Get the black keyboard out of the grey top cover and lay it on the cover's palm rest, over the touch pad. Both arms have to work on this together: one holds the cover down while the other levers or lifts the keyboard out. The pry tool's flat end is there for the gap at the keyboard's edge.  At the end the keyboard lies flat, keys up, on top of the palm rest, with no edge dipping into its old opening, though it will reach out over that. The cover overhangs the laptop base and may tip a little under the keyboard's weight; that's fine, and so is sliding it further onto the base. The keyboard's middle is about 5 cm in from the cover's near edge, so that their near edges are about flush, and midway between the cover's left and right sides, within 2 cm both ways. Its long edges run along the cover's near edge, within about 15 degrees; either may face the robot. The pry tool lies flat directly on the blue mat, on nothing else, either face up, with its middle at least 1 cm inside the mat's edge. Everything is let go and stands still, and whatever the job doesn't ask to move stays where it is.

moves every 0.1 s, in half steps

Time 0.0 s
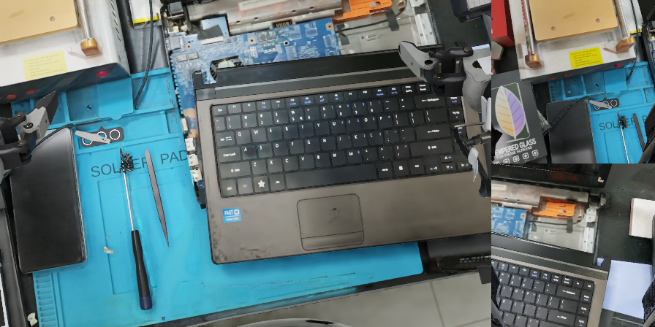C582 R552685316477562575595499531121e586674196 L435678292506562578600494497121e447670171

L506506501497500500500e498500501
L521520501492498499500e497500505
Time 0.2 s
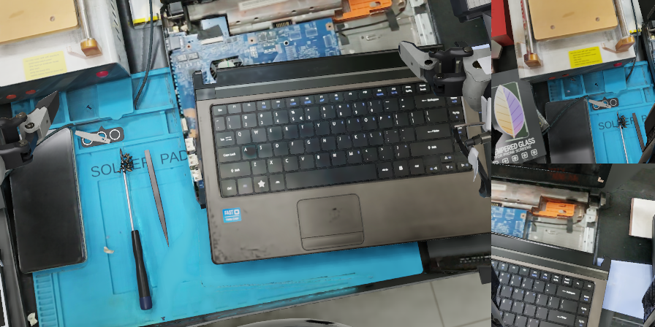C582 R552685316477562575595499531121e586674196 L436679292506563577600493498121e447670171

L541540500485496497500e492500509
L562556497479494496500e487500513
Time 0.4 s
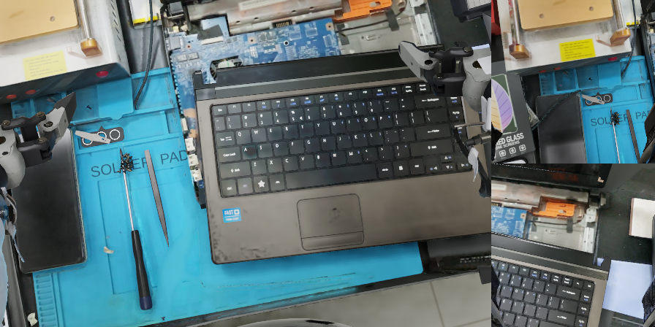C582 R552685316477562575595499531121e586674196 L441683292505568573600492501121e446670173

L575570488473492499500e484500518
L588576478472494500500e482498519
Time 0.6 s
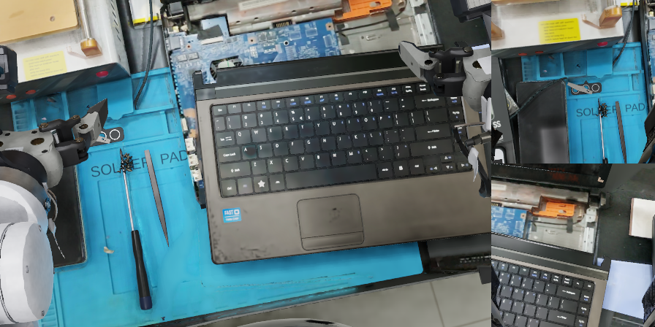C582 R552685316477562575595499531121e586674196 L448690290502575566599491507121e444670174

L590580465471494503500e482498519
L586580454472492507500e481498521
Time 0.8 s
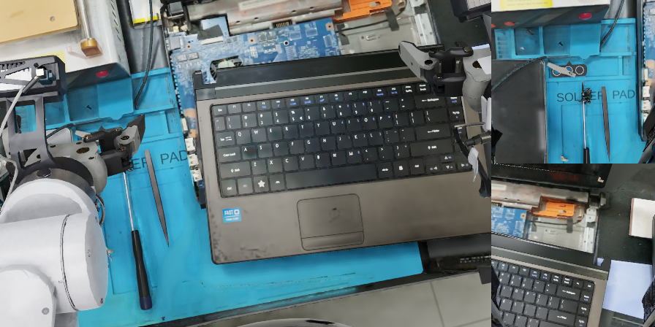C582 R552685316477562575595499531121e586674196 L457698286499581558599493512121e442669176

L579574449475492507500e482496519
L568564447479494506500e483496517
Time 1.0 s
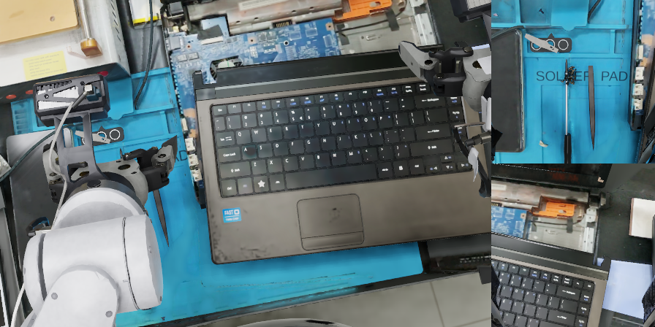C582 R552685316477562575595499531121e586674196 L464705280495586551599496516121e441669178

L552554450485496507500e484496513
L536542458488496507500e488498510
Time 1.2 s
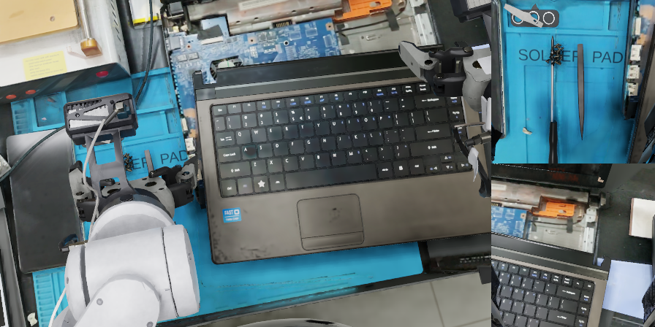C582 R552685316477562575595499531121e586674196 L469710275492588546598499518121e439669179

L520526474492498506500e492498509
L508508491e495498504
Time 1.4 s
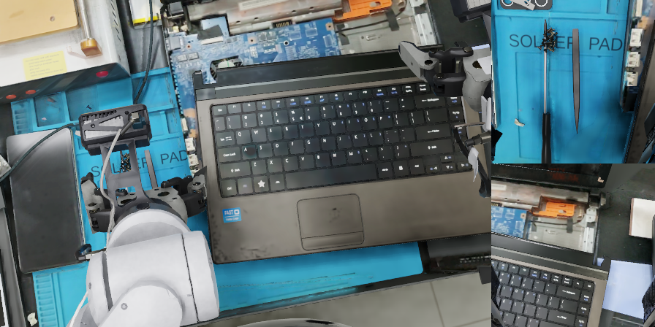C582 R552685316477562575595499531121e586674196 L471712273491589545598501519121e439669180

hold
hold
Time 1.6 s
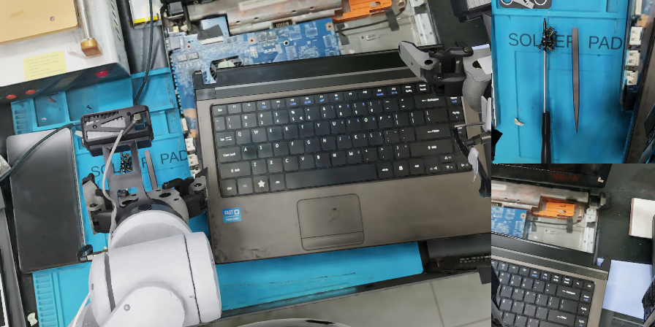C582 R552685316477562575595499531121e586674196 L471712273490589544598501519121e439669180

hold
hold
L500506500499500498460
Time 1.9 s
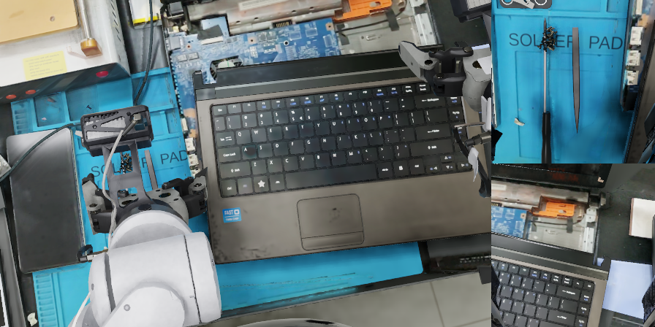C582 R552685316477562575595499531121e586674196 L471713273491589544598501519115e439669180

L500510500496500498460
L498514501493498498460e535506492
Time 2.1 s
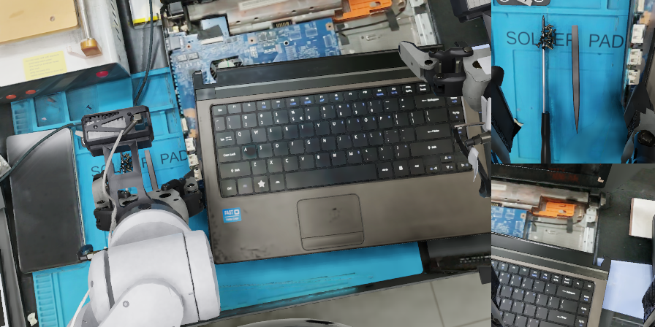C582 R552685316477562575595499531121e586674196 L471714273491590543598501518084e440669180

L500516503492496499460e546508494
L503522497489494496460
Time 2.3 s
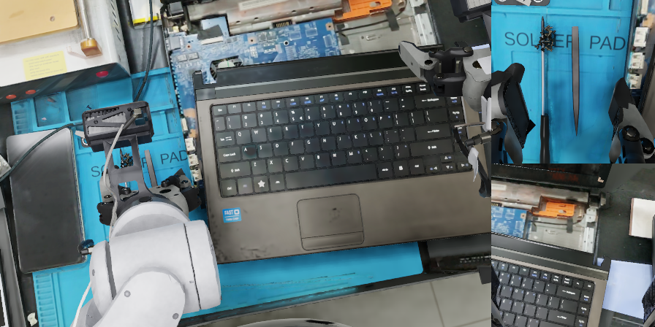C582 R552685316477562575595499531121e586674196 L471715273491591540598502520056e444670180

L502522499489498496460
L501518502492498496470
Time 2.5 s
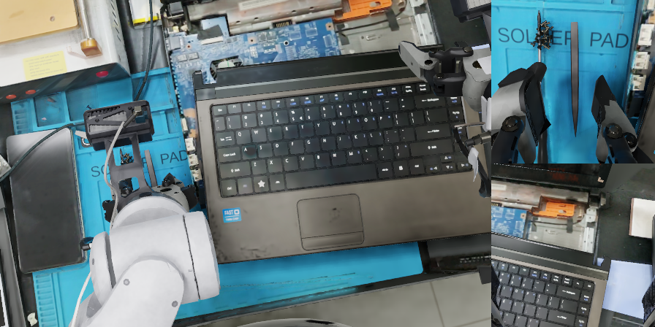C582 R552685316477562575595499531121e586674196 L471717273491592537598501520035e445670181

L501518502492498496484e532504502
L501520502490498498494e535504502
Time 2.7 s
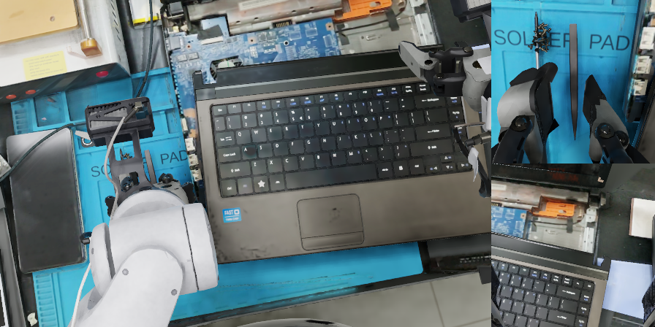C582 R552685316477562575595499531121e586674196 L471719273492593535598501520020e447670181

L502522499490496498500
L502520499494498499500
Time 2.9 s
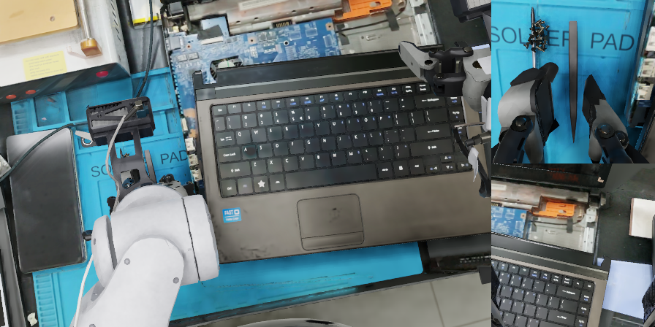C582 R552685316477562575595499531121e586674196 L471721273492595531598501521019e449670182

L501514502
L500514500
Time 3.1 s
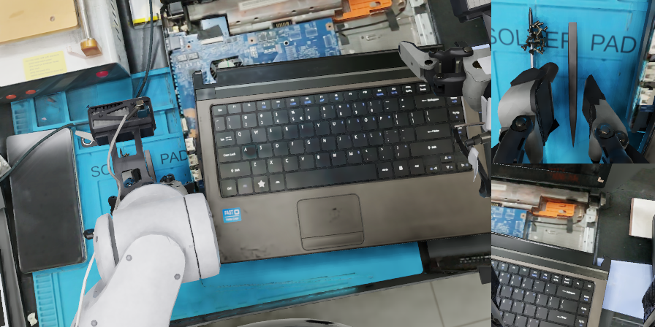C582 R552685316477562575595499531121e586674196 L471723273492595531598502521019e450670182

L502514499e519502492
L502514499e521502491
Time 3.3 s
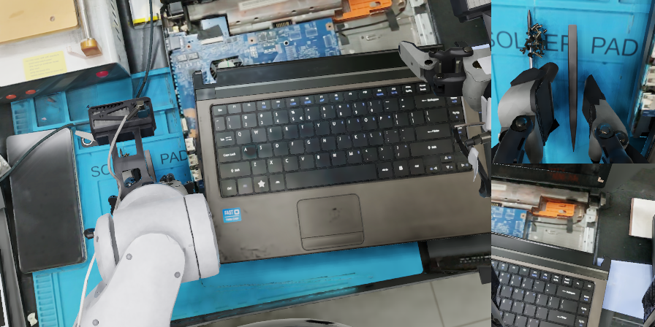C582 R552685316477562575595499531121e586674196 L471724273492595531598502521019e451670182

L503512497
L499510498
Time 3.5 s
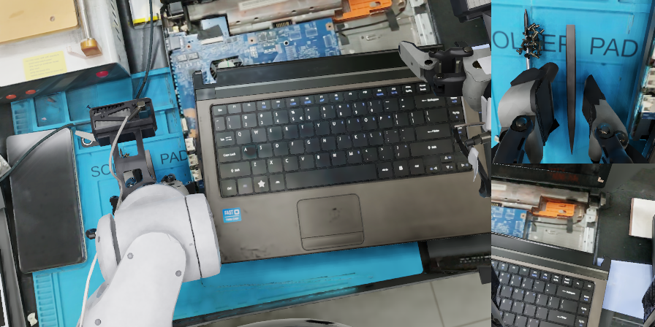C582 R552685316477562575595499531121e586674196 L471725274492595531598501521019e452670181

L500508497499498498481
L501508494497498497482
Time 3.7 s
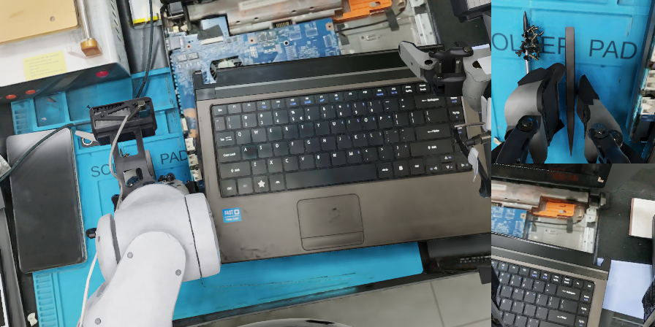C582 R552685316477562575595499531121e586674196 L471725274492595531598501522008e452670181

L501506494499498498491
L501506494497500500495
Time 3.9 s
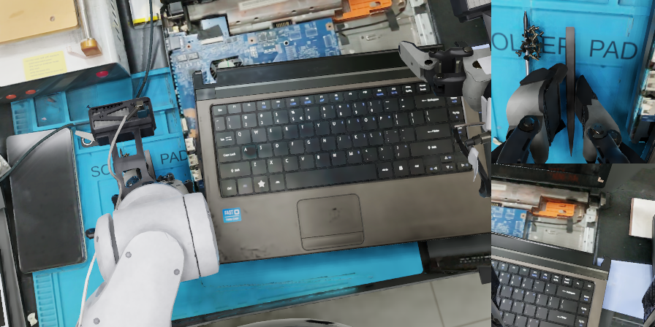C582 R552685316477562575595499531121e586674196 L471725274492595531598501522006e453670181

L501506494497500500495
L501506494497500500495
L501504494
L501504494
L501506494
L500504497
L500504497
L499504496
L499504496
L502504496
L502504496
L499504496
L499504496
L500504497
L502504496
R494506499496494498500 L502496496
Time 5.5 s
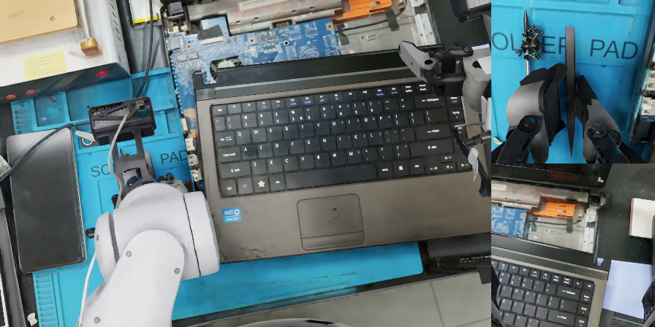C582 R552685316477562575595499531121e586674196 L471725274492595531598501522006e453670181

R490514498492488496500 L500488497500502500495
R485524497488478492460 L502476499503514500495
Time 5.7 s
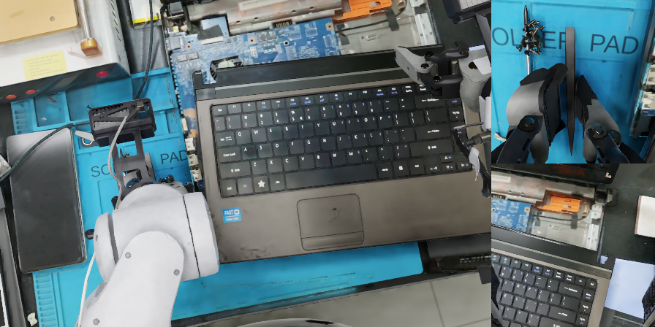C582 R551686315474565572594499535121e586674198 L471724273493595530598501522006e452670181

R479530496483472488460 L503466503506522501495
R479532496483470488460 L504462505504530499495e481500489
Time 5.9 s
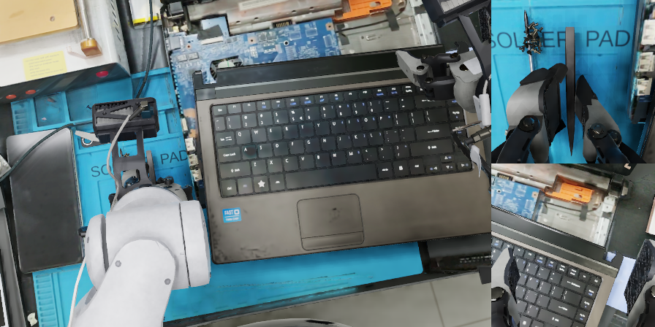C582 R548691313468572562588498547085e589673203 L472720273496595532599501510006e450670180

R479530499484468487460 L507460505504536499495e475498492
R480532498483470488460e539484558 L502464506504536499495
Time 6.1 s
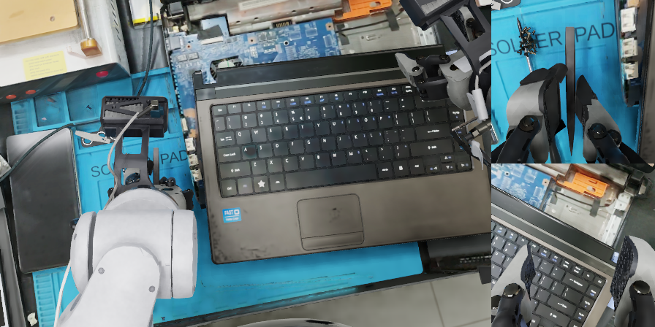C582 R545694312464576554582498557058e591672208 L472717273501595533600500496006e447670180

R477530498483470488460e542480561 L502468506506538501495
R483532498483468485460 L505474509503538500495
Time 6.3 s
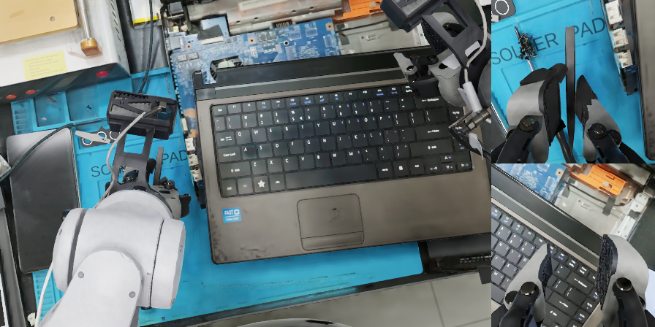C582 R543698311462581544575499566030e595671213 L473715273506594533598500482006e443670180

R480532498483468485463 L508480509502536499495
R480530498483470488477e530472566 L508480509500536500495
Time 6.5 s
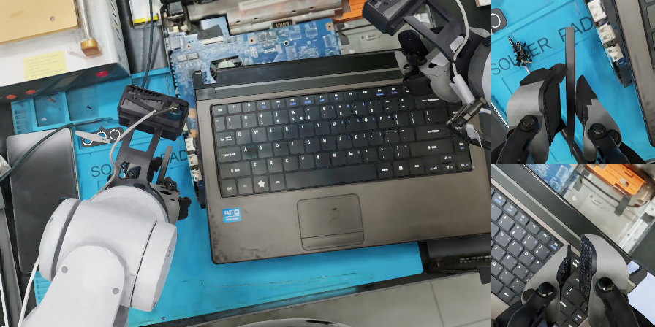C582 R540701310461585534567501574003e597669219 L474713273511595531595499469006e440669182

R477530498483470488494e533466569 L505480509498536501495
R488534502483470485500 L506480511497536503495
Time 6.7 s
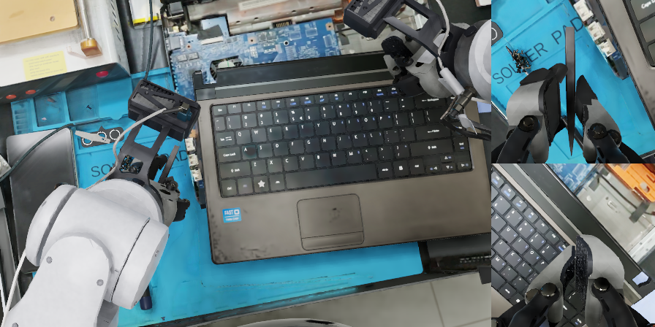C582 R538704309461589524558504581000e599666226 L474712274514595528590499456006e437668184

R484534500483470485500 L508482509495536504495e454482548
R487536500486476489500e507468556 L510482510493536508495e426464570
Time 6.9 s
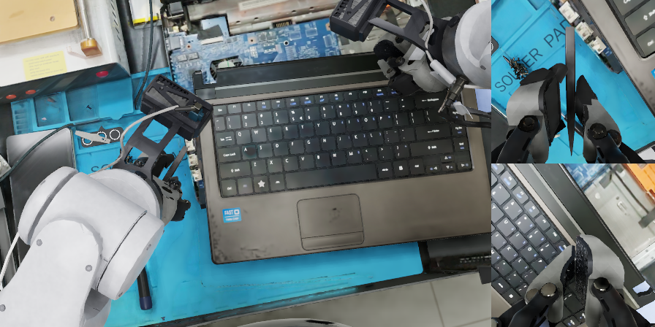C582 R538707308463591517552505585000e598664230 L475711274517596524585498448006e435667187

R487538500487478493500e513466551 L506480511493538511495
R508536504491484492500 L506478513493538511495
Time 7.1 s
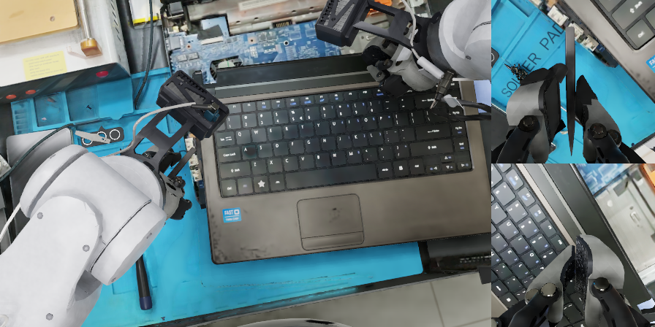C582 R536712307464593508543509590000e599660236 L477709274517597517575498434006e425661197

R507526505493490495500 L504480512493536511495
R501512502497494497500 L504480512493536513495e451430589
